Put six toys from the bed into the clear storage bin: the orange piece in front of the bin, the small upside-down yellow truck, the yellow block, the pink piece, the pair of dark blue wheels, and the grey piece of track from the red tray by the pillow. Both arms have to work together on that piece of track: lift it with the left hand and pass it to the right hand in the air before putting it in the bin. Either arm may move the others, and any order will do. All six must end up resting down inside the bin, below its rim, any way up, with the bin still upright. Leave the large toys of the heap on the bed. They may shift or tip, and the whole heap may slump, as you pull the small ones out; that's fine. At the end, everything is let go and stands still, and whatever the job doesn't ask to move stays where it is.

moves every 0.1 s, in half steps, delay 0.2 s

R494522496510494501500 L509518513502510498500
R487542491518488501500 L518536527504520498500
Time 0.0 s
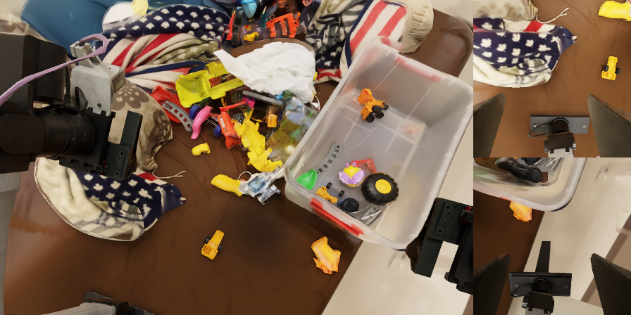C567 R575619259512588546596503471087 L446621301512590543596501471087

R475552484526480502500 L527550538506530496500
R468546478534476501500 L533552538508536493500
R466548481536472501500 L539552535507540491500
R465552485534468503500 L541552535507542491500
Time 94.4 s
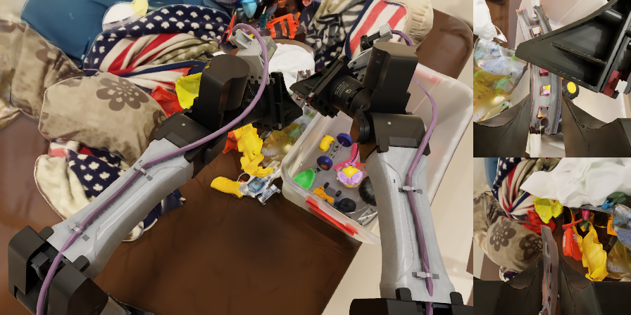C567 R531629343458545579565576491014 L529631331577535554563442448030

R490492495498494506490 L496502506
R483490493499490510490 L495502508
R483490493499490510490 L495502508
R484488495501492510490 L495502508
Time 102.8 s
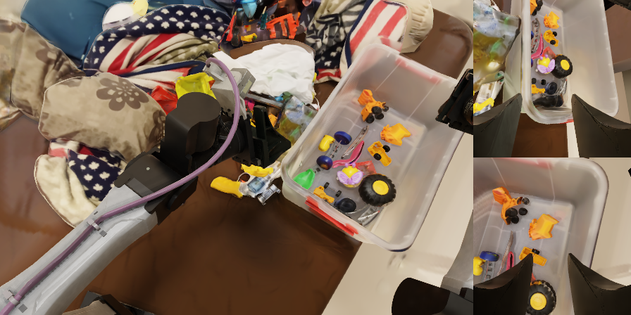C567 R609634331531562572592502460037 L520629313578534553562441448052

R502490498
R500490500
R500492498
hold
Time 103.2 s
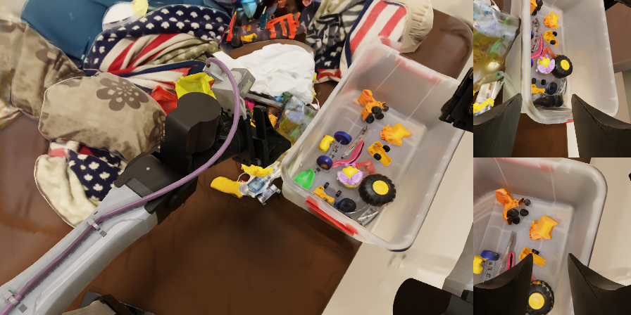C567 R610632331529561574593501462037 L520629313578534553562441448052

hold
hold
hold
hold
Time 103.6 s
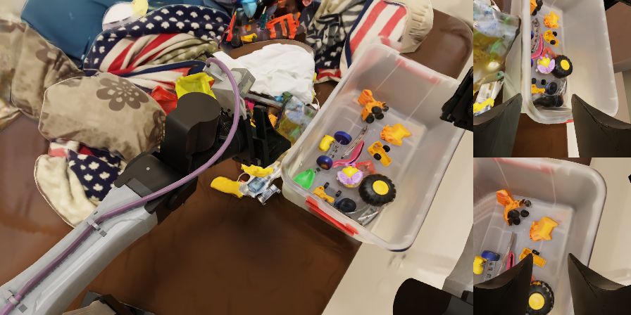C567 R610631331529560574593501462037 L520629313578534553562441448052

hold
hold
hold
hold
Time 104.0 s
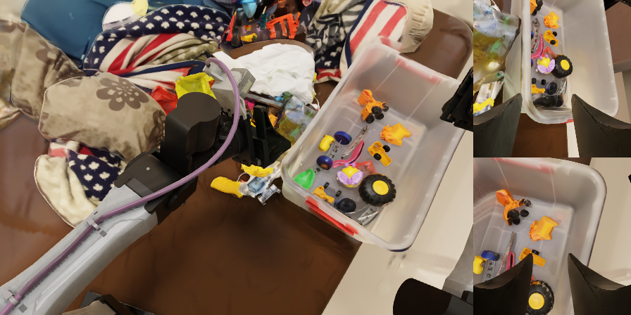C567 R610631331529560574593501462037 L520629313578534553562441448052

hold
hold
hold
hold
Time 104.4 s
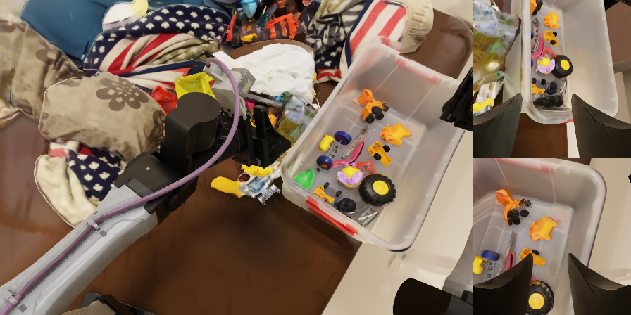C567 R610631331529560574593501462037 L520629313578534553562441448052

done
